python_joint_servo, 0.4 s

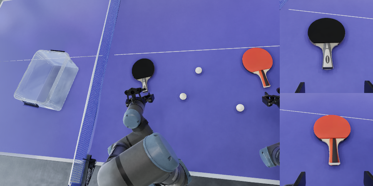R joints -64 -101 -147 28 80 9, 521 -255 135, 75 16 -64, 21 -98 0, 88. L joints -53 -91 -148 11 73 18, 490 405 146, 69 14 -71, 21 -98 0, 88. Camera -5 19 1263, 40 31 -86, 13 -95 -28
right.servo_j([-1.121, -1.768, -2.574, 0.482, 1.389, 0.150])
right.gripper.move(0.088)
left.servo_j([-0.929, -1.583, -2.587, 0.185, 1.272, 0.310])
left.gripper.move(0.088)

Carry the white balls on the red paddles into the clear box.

right.servo_j([-1.200, -2.060, -2.344, 0.552, 1.448, 0.097])
right.gripper.move(0.056)
left.servo_j([-1.014, -1.946, -2.379, 0.368, 1.332, 0.235])
left.gripper.move(0.056)
